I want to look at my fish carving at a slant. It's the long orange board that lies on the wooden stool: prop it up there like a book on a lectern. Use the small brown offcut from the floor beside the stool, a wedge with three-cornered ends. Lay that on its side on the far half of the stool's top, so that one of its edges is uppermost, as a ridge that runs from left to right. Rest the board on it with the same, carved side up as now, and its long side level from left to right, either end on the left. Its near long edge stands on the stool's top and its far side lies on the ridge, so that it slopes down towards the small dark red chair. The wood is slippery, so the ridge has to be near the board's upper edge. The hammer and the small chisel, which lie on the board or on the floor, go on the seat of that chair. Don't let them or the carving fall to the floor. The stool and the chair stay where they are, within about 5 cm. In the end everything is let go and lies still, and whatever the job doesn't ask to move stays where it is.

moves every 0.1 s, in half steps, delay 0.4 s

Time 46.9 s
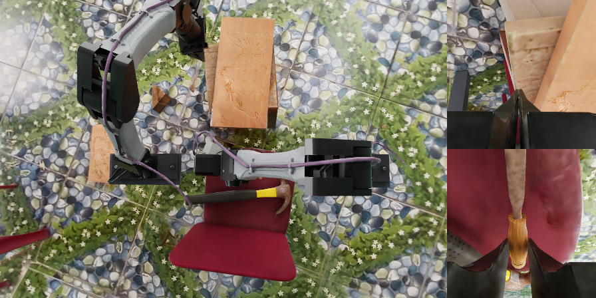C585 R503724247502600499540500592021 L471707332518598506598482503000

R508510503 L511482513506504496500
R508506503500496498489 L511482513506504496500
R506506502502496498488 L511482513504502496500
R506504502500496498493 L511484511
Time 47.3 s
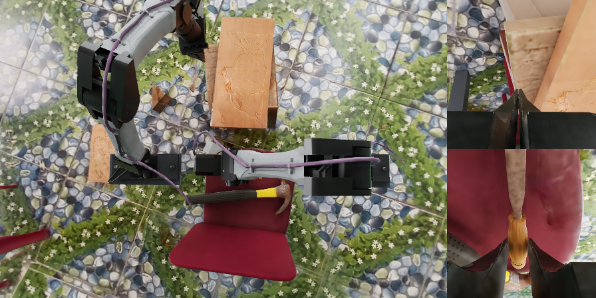C585 R503724247502600499540500592027 L471707332518598505598482503000

R506504502 L508488505
R504504502 L504494500
R504504502 L504494500
R504502502502498500522 L504494500
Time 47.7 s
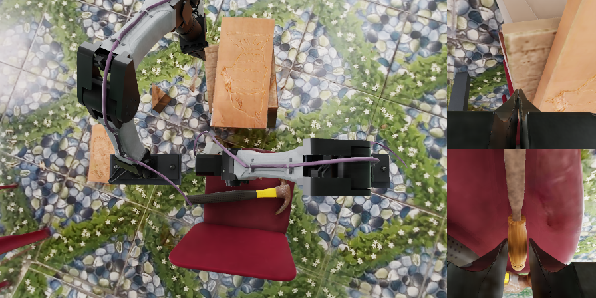C585 R503725247502600499539500592022 L471706333519598506598481502000

R504502502502498500522 L504494500
R504502502500498500512 L504494500
L504494500
L502496502
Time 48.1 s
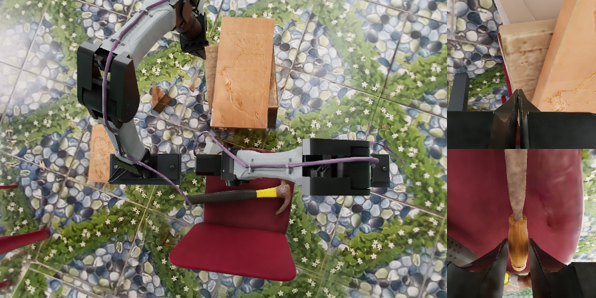C585 R504725247502600499539500592022 L472706334520598507598480502000

hold
R502488502
R502476502
R506454506502500502500
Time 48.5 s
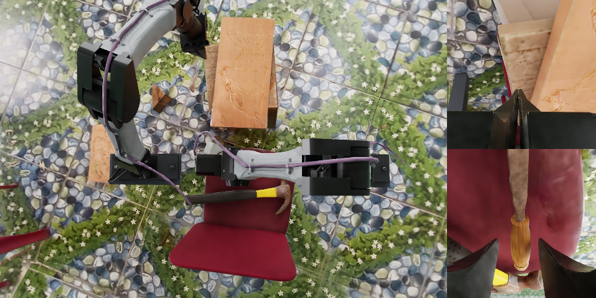C585 R504725247502600499539500592044 L472705334520598507598480502000

R501434508502502506500
R505416520505508516493
R512410531506514522493
R516428531507514519495
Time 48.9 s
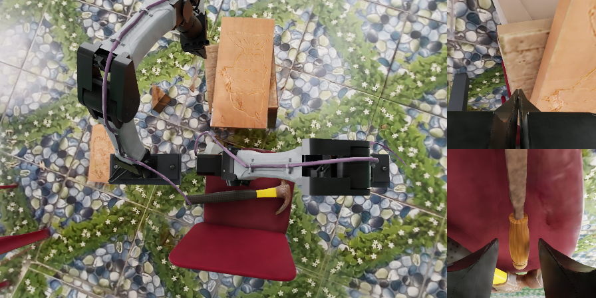C585 R505725247503600499538499592044 L472705334520598507598480502000

R533446544509520517489
R544456553509524517489
R548456559511526517494
R537456569512528523488
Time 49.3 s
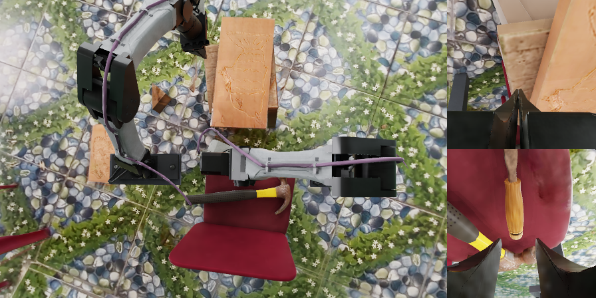C585 R508714248499600500540501592037 L472705334520598507598480502000

R539464575512528523488
R541470577511528521493
R537476581512526523492
R530484582512522523493
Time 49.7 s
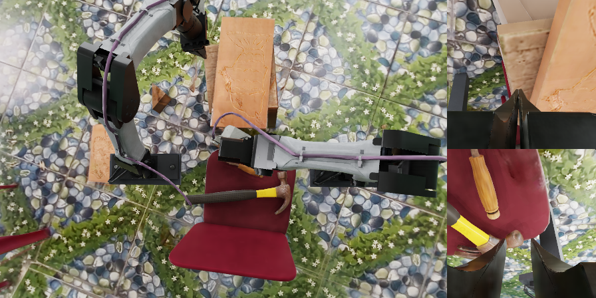C585 R516707255492600503549502587024 L472705334520598507598480502000

R529488578513520521500
R519490551507512513500
R513492541505508512495
R507496539505508512495
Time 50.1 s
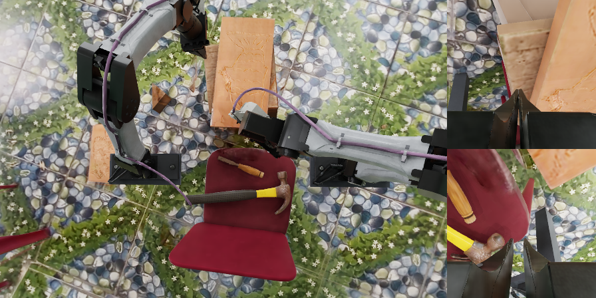C585 R522704268481598510563505578008 L472705334520598507598480502000

R509496541505508512500
R508496535505508512500
R506494528505506510500
R503492516503504508500
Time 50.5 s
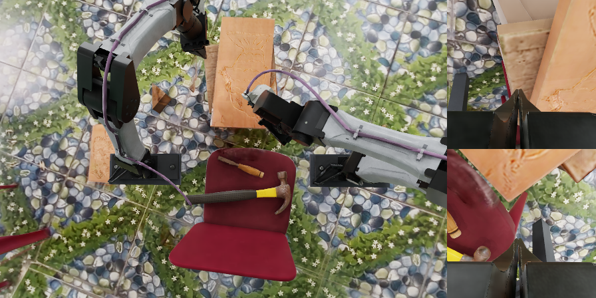C585 R525704277475596516569506572000 L472705334520598507598480502000

R501492516503502508500
R501494518503504508500
R501496520503506508500
R501496520503506508500
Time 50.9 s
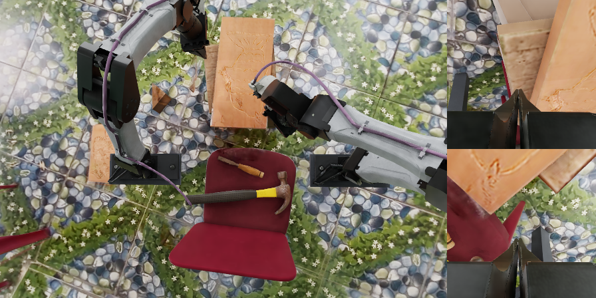C585 R526705282472594519572508569000 L472705334520598507598480502000

R501496518503504508500
R503496512502504506500
R503494508
R502492506
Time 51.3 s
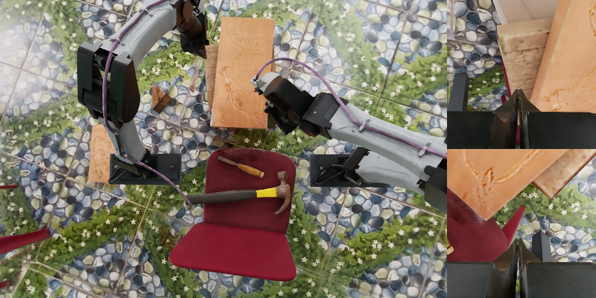C585 R526705284469593521573509568000 L472705334520598507598480502000

R500492506
R500492506
R500492506
R502492506
